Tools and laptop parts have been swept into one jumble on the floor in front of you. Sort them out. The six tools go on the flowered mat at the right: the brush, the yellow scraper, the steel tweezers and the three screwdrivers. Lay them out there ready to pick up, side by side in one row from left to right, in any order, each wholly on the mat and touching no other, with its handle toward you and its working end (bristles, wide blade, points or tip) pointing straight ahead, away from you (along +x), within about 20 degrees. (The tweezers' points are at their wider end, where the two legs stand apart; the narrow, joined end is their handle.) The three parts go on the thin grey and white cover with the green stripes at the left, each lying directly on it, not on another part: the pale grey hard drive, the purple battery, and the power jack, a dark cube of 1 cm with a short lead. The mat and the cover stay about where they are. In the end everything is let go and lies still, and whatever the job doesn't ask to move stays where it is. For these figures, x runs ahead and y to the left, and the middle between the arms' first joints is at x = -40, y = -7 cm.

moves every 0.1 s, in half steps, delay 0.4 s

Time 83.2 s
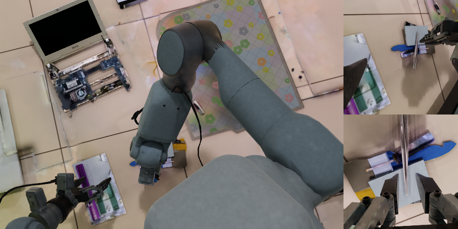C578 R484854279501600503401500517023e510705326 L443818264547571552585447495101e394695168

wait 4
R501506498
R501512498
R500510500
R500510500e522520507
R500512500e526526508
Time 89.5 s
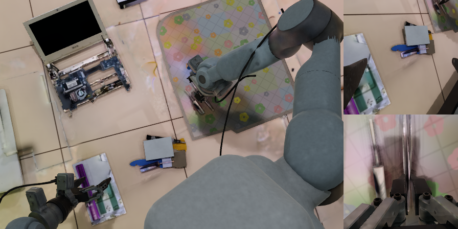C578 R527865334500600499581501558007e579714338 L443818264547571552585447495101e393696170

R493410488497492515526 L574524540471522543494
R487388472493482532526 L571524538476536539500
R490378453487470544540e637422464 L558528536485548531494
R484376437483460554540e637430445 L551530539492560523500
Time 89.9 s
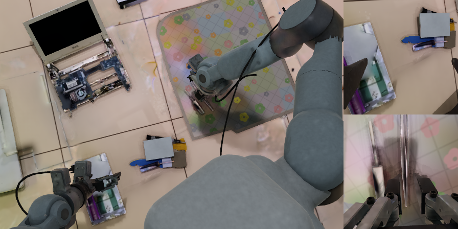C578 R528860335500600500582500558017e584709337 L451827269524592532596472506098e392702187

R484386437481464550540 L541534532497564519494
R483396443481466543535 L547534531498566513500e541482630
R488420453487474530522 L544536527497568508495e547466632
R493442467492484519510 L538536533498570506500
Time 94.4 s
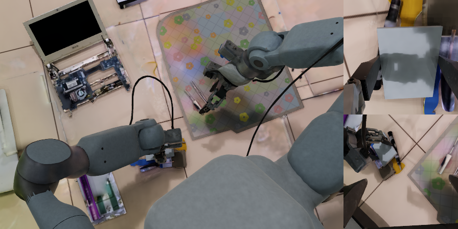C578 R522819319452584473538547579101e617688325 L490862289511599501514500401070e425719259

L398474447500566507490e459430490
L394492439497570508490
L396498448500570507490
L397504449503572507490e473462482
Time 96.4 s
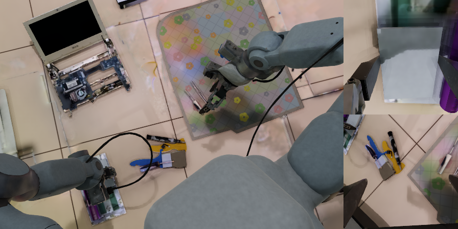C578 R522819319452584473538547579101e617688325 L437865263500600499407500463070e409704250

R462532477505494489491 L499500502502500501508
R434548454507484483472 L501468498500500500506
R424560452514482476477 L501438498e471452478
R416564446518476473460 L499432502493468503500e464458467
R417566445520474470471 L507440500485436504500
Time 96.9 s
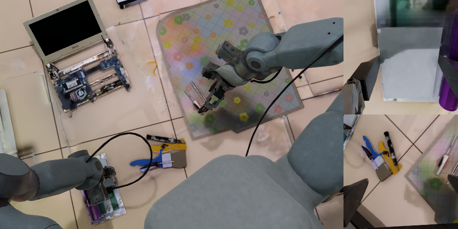C578 R519822317457586474539544581094e611691329 L437865264500600500407500464077e408703249

R416570454524474471465 L512450508483426503506
R415572458525474473478 L506456509483422503506
R426576463523476477487e315556490 L503462507483422501508
R433580470522480481500e325548470 L503466509482422498505
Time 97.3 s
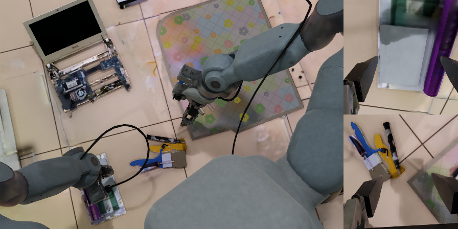C578 R504836307480596481533525591050e585702338 L437853262498600492418494442077e403698245

R464572496516486487500 L500468507482422495507e476518446
R485564504509494494500 L500468507481422492505e473522436
R502540516505500496500 L502470504484420487507
R499514504e463486497 L501472506487420487505
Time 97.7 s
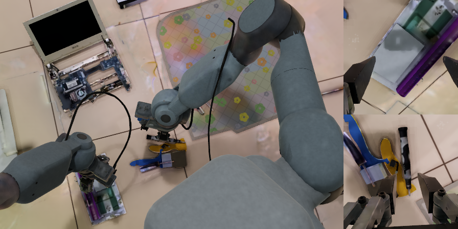C578 R489850298499600495519505598028e553714339 L439844262507597478464482409085e399697237

R496504507e461474501 L498472499488422485507
R495502511 L502472501491424482505
R499502509 L502472501493422481506
R496502507 L502472501496422481500
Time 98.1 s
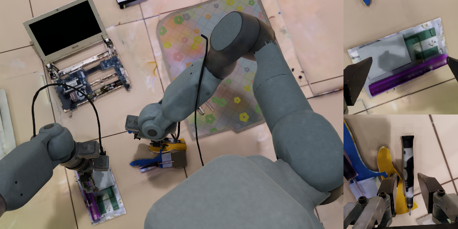C578 R488858297502600498517502599028e540719335 L440837263530593477518471406093e394700224

R498502506e477484499 L507468497499426480500e497512371
Re472482498 L509468497502426479500e505510366
R498498503 L514464497506426480500
L514464493508428481500
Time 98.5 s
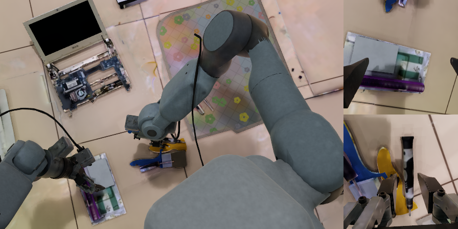C578 R487858298502600499516501599028e536716335 L441831264552585497562460432099e391702203

L517458492511428483500
L518456491513430484500
L521472490507464490500
Re485492497 L518492491501494496500
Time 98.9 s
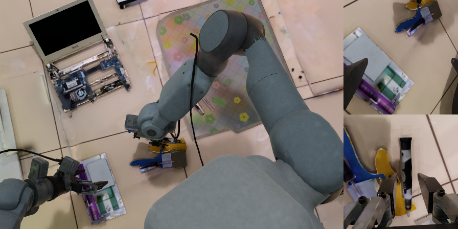C578 R487858298502600499516501599028e534714335 L441823265556577532583451472099e392701179

Re487492498 L505498503
hold
hold
hold
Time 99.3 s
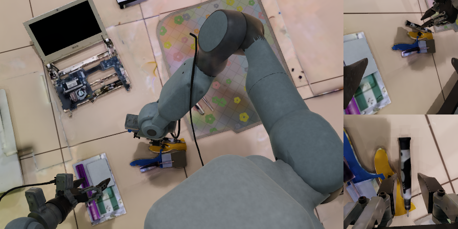C578 R487858298502600499517501599028e534714335 L443818264548571552584447495100e396697164

hold
hold
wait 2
R498506499
R498512499
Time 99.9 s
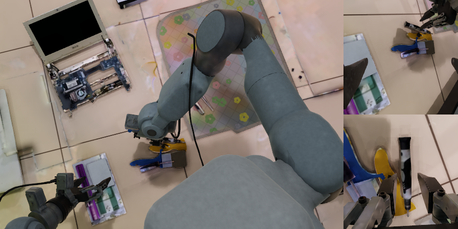C578 R487858298502600499516501599028e532713335 L443818264548571552584447495100e396698164

R501512503
R503514507
R501516506
R501512503
R499512504
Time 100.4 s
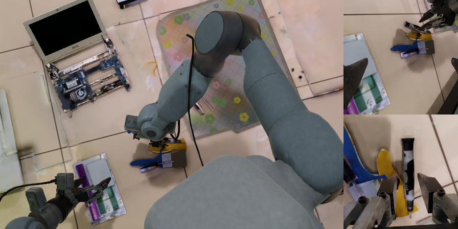C578 R487859297502600498516501599028e532714334 L443818264548571552584447495100e396698164

R499516504
R501514506
R501512506
R498514506
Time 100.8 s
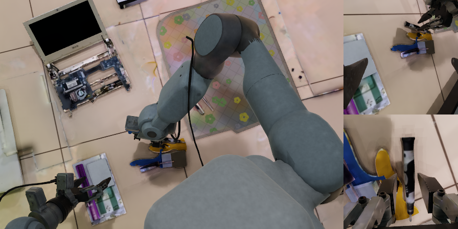C578 R487862297502600498516501599028e532715334 L443818264548571552584447495100e396698164

R499512504
R501512506
R501514506
R501510506503500499472
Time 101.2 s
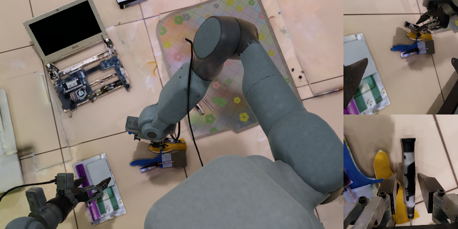C578 R487864297502600498516501599028e531717333 L443818264548571552584447495100e396698164

R501504506503500499472
R499502504502500501484
R501502503500500500487
R503502502501500498487
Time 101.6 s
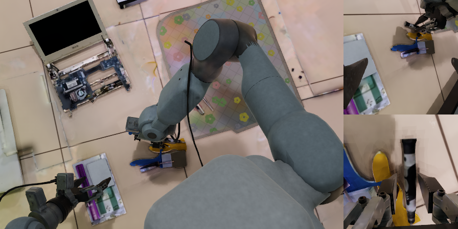C578 R487866297502600499516501599017e531718332 L443818264548571552584447495100e396698164

R502502504501500498487
hold
hold
hold
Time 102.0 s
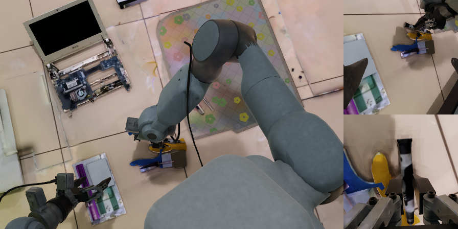C578 R487866298502600499516500599014e530718332 L443818264548571552584447495100e396698164

R501480503
R501460503
R515436510499482502490
R528424516499462502490
R553442533498444499490
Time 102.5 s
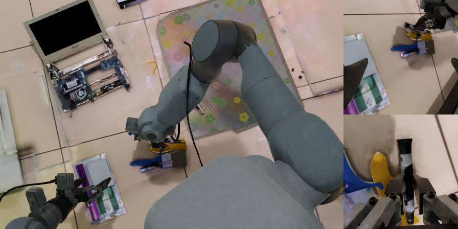C578 R487865298502600500516500599014e531716333 L443818264548571552584447495100e396698164

R564464540498430499490
R574482547501428498490
R569488544501426498490
R564494540499426497490e478450500
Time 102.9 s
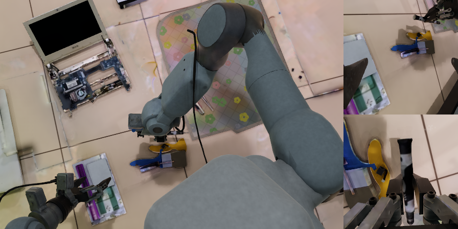C578 R491853303500600500490500600014e533705338 L443818264548571552584447495100e396698164

R560496540499428497490
R560498540499428497490
R560498540499426497490
R560498540501428498490e513484506
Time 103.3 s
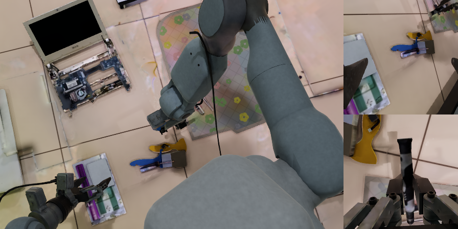C578 R505850313500600501439499579014e530692340 L443818264548571552584447495100e396698164

R561500543501428498490e527490510
R563500539498430499490
R559500544498430499490
R559506556501428498490e514498504
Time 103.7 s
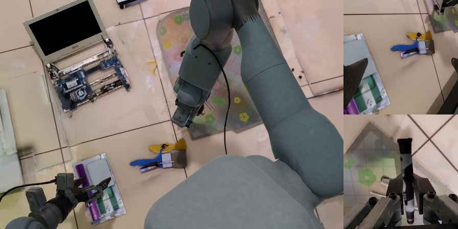C578 R515850323500600502406499533014e526686339 L443818264548571552584447495100e396698164

R561510560503428499490e531506511
R557534552500438500490
R548554539500442500490
R524554525501466498490e527554503
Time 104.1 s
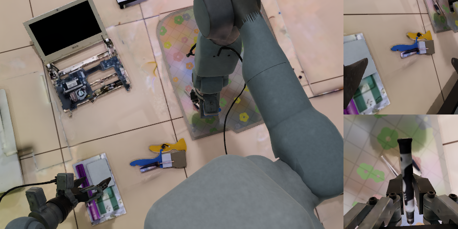C578 R527851331500600500403500478014e527686339 L443818264548571552584447495100e396698164

R508546513501492498490e548544510
R491532506
R492524502
R495512504
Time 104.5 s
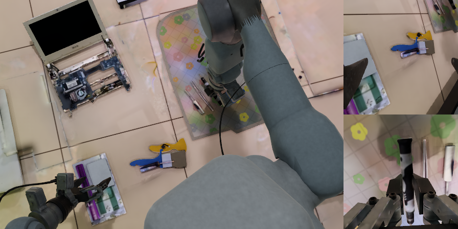C578 R538860338501600500419501442014e530692339 L443818264548571552584447495100e396698164

R496504502e514504504
R494500501e514500504
hold
hold
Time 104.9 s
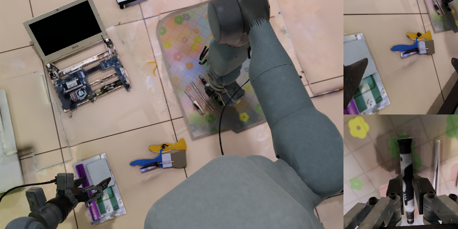C578 R537865339501600500418500442014e535698340 L443818264548571552584447495100e396698164

hold
hold
R497500501502500501514 L519514510492500509493
R499500502502500501511 L539528524485500516493
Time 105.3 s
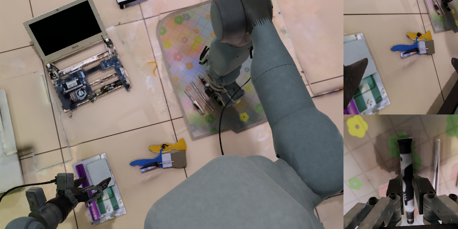C578 R537865339500600500418500442014e536698341 L443818264548571552584447495100e396698165

R501470498500500500509 L575534543477502523476
R501438496 L584546551470504535480
R497426493500532493512e538430518 L597540557469512539466
R498430484497566486511e557440519 L588540556470514542476e527606669
R484442473494580487520 L583542555475528538464e547590682
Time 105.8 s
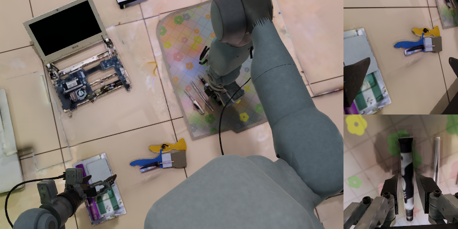C578 R536863339500600500418500443024e538695341 L449825267536583543591458503088e395705175

R479450477494580487514 L580548553477542535475
R482456476492580487521 L568556553481552528476
R482458481490580486515 L572558555485558519487
R481462485488580489521e569500505 L561564550488554514493e589446698
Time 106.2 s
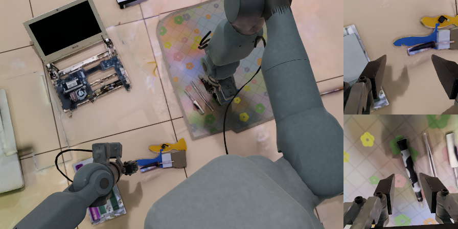C578 R537849338509600498402508480038e545685344 L468835277513597518599487497048e400721207

R478464493489580491515e579504504 L547566553491552511500e607436682
R483466489486582493521 L512564537493534510500
R481468485484582494515 L489558524499516509500
R486468488485582497521 L488536507499504504500
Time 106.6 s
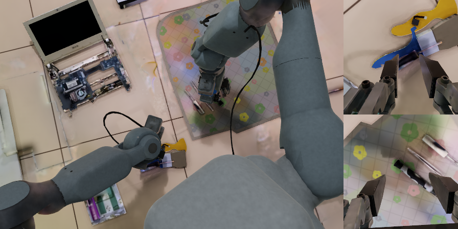C578 R534840332513597482409519538063e555682345 L488846287505600504591497458025e415727241

R484468485484580499515 L497512501e516488520
R486468478483580503513e615514475 L498500503e512478522
R482466469483578508507e624518465 L494498506
R483462465482580509500 L496500502
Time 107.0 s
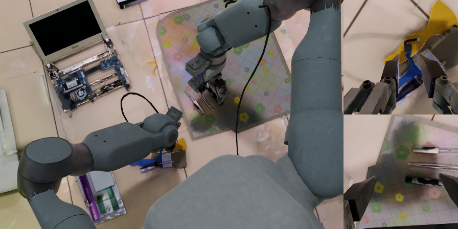C578 R530833328501594466449530580088e573683344 L490857291501600500583500444025e429721260

R477460463483578511500
R480458458485572512500
R479456452487568513500 Le507488512
R483470465492538509500e560504456 Le507488512
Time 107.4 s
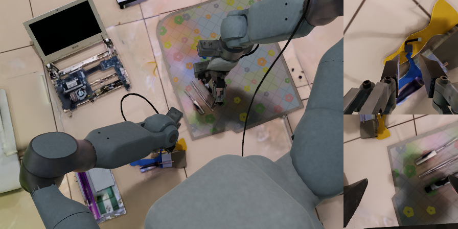C578 R526826326473589463502539592101e595685338 L490857291500600500583500444025e430720262

R492486473495506504500e521506483
R492494490
R497498491
R499498490
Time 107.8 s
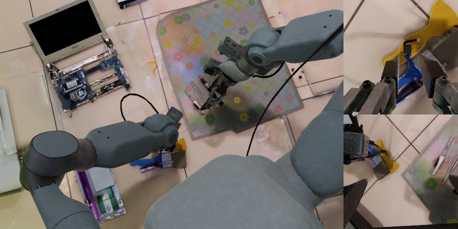C578 R523820320452584474539547579101e613685329 L490857292501600500583500444025e431719263

R498498492
R498498492
R499498494
hold
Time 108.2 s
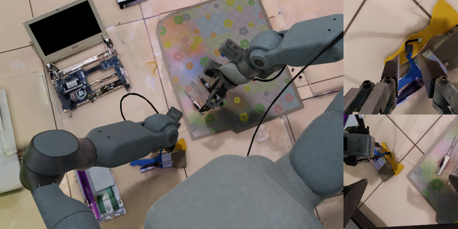C578 R523819320452583473539548579101e615685327 L490857292500600500583500444025e431719263

hold
hold
hold
L500506500
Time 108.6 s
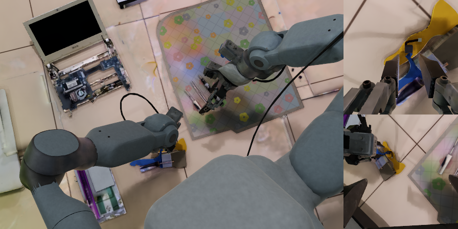C578 R522819319452583473538548579101e615685327 L490857292500600500583500444025e431719264

L500512500
L501510498
L502512497
L501514498
L501510498
L501510498
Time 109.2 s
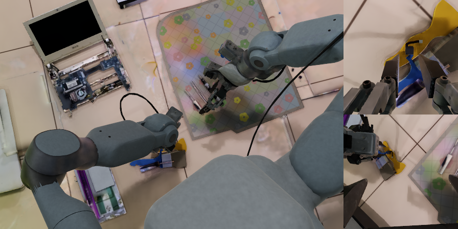C578 R522819319452583473538548579101e615685327 L490858292500600500583500444025e432719263

L503514499
L503510499
L503510499
L502512501
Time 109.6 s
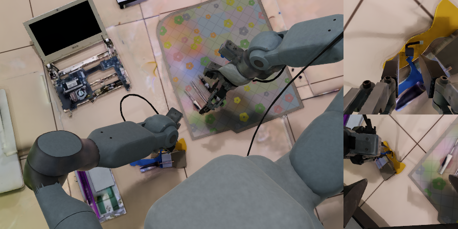C578 R522819319452583473538548579101e615685327 L490860292500600500583500444025e432721263

L504510498
L503508499
L503510499
L503506499500500500475
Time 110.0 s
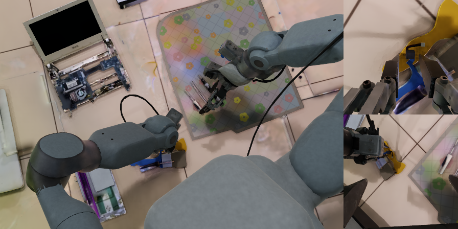C578 R522819319452583473538548579101e615685327 L490863292500600500583500444025e433723262

L503500499500500500475
L503500499500500500486
L502500501500500500490
L500500500500500500490
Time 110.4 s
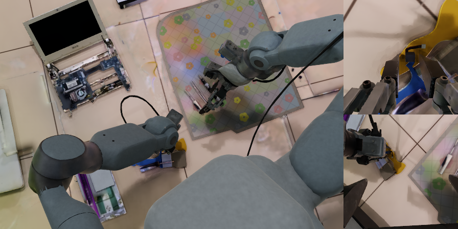C578 R522819319452583473538548579101e615685327 L490864292500600500583500444014e433725261

L500500500500500500490
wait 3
L499480502
L500460500
L482440483
L463432461
L437450432
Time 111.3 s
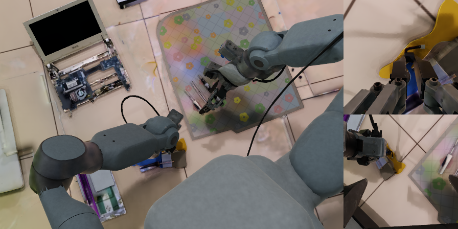C578 R522819319452583473538548579101e615685327 L490863291500600500583500444010e431723261

L426468413e424444462
L414486395e431448456
L412492398
L413498396
